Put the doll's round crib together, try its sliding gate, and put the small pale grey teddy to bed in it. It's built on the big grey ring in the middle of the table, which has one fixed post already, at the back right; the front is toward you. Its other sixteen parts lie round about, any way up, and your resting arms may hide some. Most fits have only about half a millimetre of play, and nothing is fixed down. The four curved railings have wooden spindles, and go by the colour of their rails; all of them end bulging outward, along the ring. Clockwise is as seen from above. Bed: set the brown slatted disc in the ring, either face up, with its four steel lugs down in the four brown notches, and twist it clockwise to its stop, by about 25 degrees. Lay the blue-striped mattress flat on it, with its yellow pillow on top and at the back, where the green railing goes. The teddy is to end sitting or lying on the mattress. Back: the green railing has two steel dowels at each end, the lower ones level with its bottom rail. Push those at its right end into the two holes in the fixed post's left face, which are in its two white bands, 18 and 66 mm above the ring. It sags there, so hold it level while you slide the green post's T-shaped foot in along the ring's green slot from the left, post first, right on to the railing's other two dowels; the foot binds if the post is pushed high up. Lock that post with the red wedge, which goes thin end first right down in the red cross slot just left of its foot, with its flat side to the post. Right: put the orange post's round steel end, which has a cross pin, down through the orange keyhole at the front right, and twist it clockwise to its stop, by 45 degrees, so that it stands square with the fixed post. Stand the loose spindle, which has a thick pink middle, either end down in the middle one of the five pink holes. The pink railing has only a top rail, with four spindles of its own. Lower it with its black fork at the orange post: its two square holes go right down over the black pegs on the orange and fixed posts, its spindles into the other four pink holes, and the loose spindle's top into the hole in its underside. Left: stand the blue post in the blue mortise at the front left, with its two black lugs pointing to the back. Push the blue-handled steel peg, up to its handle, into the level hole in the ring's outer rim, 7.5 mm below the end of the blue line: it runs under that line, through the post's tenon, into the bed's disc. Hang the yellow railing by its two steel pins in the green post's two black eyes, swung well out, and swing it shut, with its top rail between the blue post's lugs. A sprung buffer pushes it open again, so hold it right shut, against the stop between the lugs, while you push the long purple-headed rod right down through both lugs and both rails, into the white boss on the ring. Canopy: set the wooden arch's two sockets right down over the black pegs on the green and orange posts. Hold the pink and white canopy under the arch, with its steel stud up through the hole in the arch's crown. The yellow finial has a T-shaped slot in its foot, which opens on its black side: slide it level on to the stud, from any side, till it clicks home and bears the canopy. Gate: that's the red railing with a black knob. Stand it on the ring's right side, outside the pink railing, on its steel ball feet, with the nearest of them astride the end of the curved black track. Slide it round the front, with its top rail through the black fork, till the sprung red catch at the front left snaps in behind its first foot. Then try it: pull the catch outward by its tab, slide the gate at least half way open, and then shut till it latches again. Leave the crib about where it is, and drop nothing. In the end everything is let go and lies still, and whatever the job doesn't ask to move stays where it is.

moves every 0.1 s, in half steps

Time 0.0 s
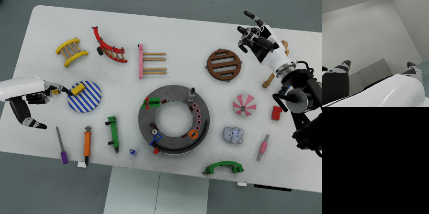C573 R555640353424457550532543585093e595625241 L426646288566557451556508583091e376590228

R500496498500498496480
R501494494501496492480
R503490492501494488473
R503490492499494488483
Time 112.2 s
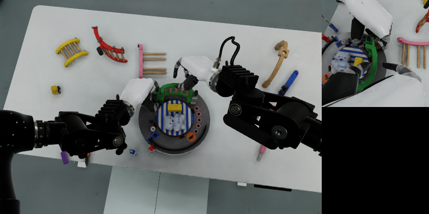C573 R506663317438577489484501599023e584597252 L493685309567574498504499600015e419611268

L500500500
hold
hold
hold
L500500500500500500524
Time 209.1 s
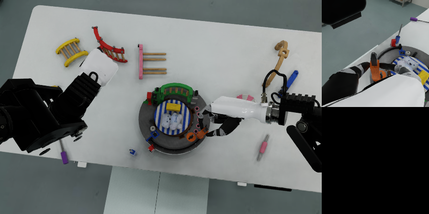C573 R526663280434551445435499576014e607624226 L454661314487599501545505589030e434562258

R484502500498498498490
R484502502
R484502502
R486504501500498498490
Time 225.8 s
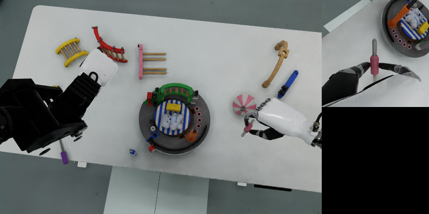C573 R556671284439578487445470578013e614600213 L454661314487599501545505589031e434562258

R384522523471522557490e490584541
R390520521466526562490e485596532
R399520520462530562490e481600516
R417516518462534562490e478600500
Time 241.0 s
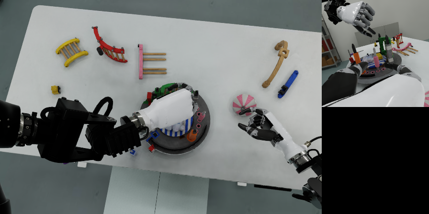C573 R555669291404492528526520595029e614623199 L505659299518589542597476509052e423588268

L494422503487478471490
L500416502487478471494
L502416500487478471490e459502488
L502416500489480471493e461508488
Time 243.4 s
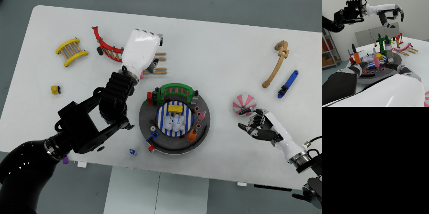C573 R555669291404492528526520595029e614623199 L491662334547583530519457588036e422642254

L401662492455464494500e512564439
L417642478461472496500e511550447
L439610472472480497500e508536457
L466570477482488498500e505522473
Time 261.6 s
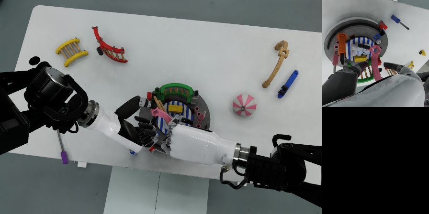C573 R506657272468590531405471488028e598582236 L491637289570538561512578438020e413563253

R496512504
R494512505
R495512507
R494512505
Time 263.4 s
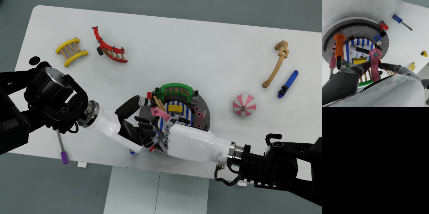C573 R505661273469589532405471488011e596584239 L491637289570538561512578438033e413563253

L500500502502500500505
hold
hold
hold
L496498498
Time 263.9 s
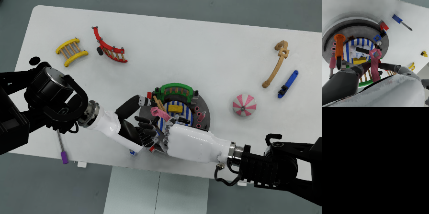C573 R505661273469589532405471487011e596584239 L491637289570537561512578439034e413563253

L493496495
L493496495
L491498495
L491498495
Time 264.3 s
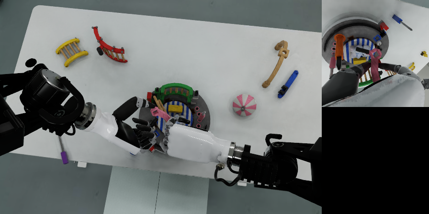C573 R505661273469589532405471487011e596584239 L490636288570537561512578439034e411562252

L494496497
L494496497
L493496495
L493496495
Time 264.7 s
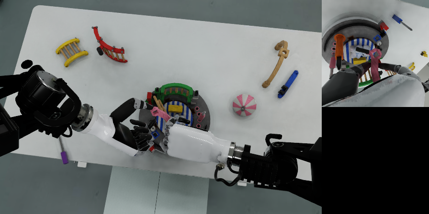C573 R505661273469589532405471487011e596584239 L489635287570537561512578439034e410562250

L493496495
L491498495
L491498495
L496498498
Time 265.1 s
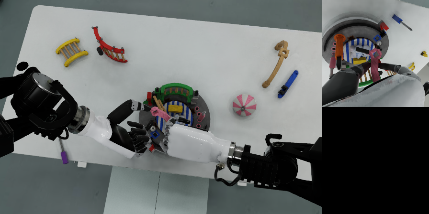C573 R505661273469589532405471487011e596584239 L487635286570537561512578439034e408562249

hold
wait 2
L491502507502498502500e496500498
L470510523508496501500e485506495
L442520544518492502500e469512489
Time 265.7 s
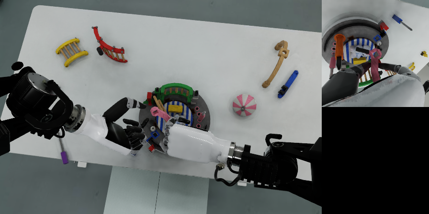C573 R505661273469589532405471487011e596584239 L483636289568535564512581443034e406562248

L417528556524488502500e454520484
L397534554526488501500e446524477
L386538545526488501500e441528470
L384542529526490503500e440530466
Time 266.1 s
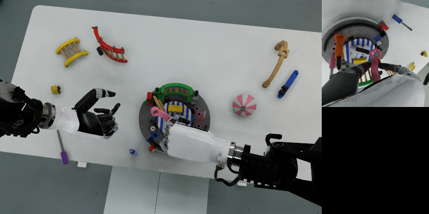C573 R505661273469589532405471487011e596584239 L462643298563523574512592462034e396567244

L389544513522490504500e444532461
L401540498518494502500e450530461
L418536488514496501500e458526464
L442528484510496499500e469522471
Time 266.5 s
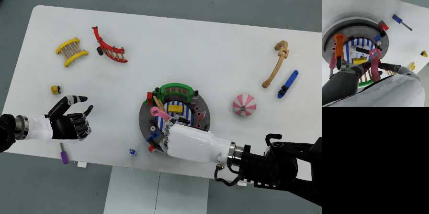C573 R505661273469589532405471487011e596584239 L444651297561514578510596475034e388572237

L467518487506498499500e480514482
L487508493e491506493
L496502498
hold
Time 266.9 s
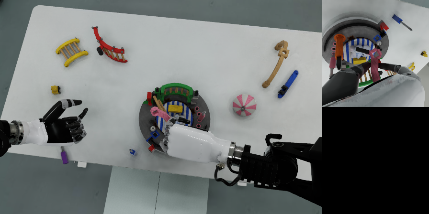C573 R505661273469589532405471487011e596584239 L441653296560512579511597477034e386573235

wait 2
R503486508500502498492e505494491
R512450521501510494492e521480468
R524410524501518492492e536470440
R529390507499518492492e543470421
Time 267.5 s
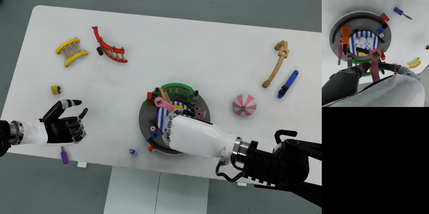C573 R508650276476592532403476496011e601581232 L441653295560512579511597476034e386573235

R525398486497512494492e539478424
R516430478500506496492e525488445
R509468489e512496475
R504492498
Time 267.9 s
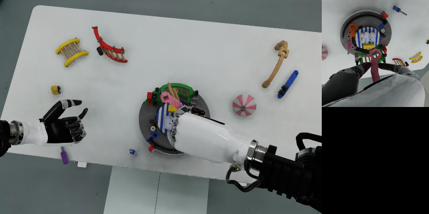C573 R511638273479592533402478501011e605579222 L441653295560512579511597476034e386573235

hold
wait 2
R504504504498502498492e502504502
R517514514490510497492e507516505
R535526527480520496492e511532507
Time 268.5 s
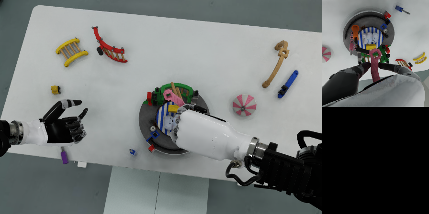C573 R513640275483594529402480506011e606581223 L441653295560513579511597476034e385573235

R549536529467530495492e517546506
R560544522459536496492e518556504
R565548510454536501492e520560498
R564546494450534503492e519560492
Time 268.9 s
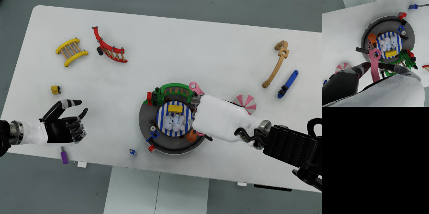C573 R525648278489599504407489534011e610591223 L441653295560512579511597476034e385573235

R555538483450530505492e515552490
R540526478458524506492e511540489
R527516485474514505492e507524491
R511508493490506503492e504510496
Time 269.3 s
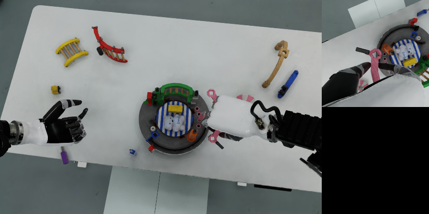C573 R531652275485597482412496548011e612598222 L441653295560512579511597476034e385573235

R502502500
hold
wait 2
R497504506496500500492e495506511
R486516521486504505492e487524533
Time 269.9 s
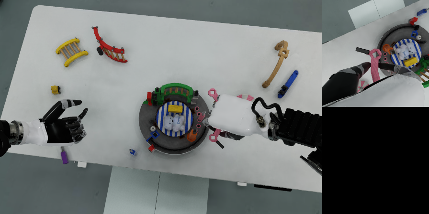C573 R531652276484597480413496550011e611600223 L441653295560512579511597476034e385573235

R469532533475506511492e473546557
R455542533467508515492e464562566
R450542525468508517492e461564558
R461530512475504512492e471546537
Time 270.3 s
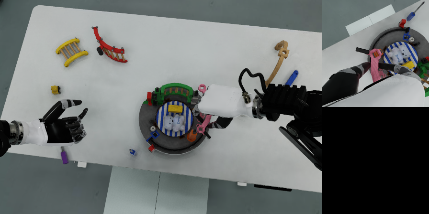C573 R525659283474589462417499555011e605609233 L441653295560512579511597476034e385573235

R480514502489500507492e485522515
R492504499
hold
hold
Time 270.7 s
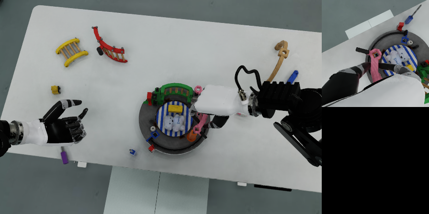C573 R523660283472587460417499555011e604612235 L441653295560512579511597476034e385573235

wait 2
R498506500
R498512500502502498492
R500510500
R500508498
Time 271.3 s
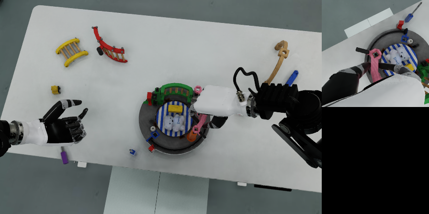C573 R523661283472588461417499556011e604612235 L441653295560512579511597476034e385573235

R500508500
R500514500
R500516500
R500512498e500492502
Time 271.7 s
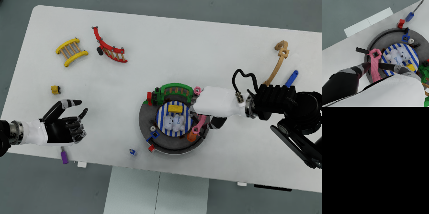C573 R523663283472588461417499556011e604613235 L441653295560512579511597476034e385573235

R500512498e500492502
R504512502
R502512500
R502516500
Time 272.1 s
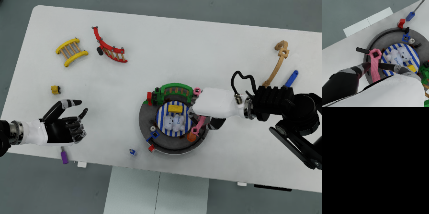C573 R522665283472588461417499556011e604613235 L441653295560513579511597476034e385573235

R504518500
R504518500
R504518500
R500500500500500500492
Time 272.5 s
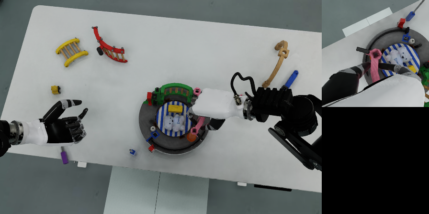C573 R522666283471588461417498556011e604613235 L441653295560513579511597476034e385573235

R500500500
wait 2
R502502502494498501492
R502504502486496501492
R502504502488498499492
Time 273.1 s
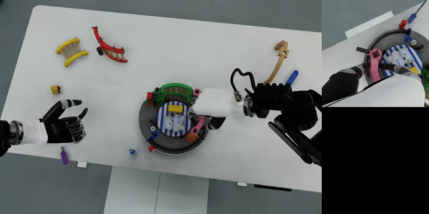C573 R523666283472585456416501555011e602613236 L441653295560513579511597476034e385573235

R500502502492498499492
R500504502
R500504502
hold
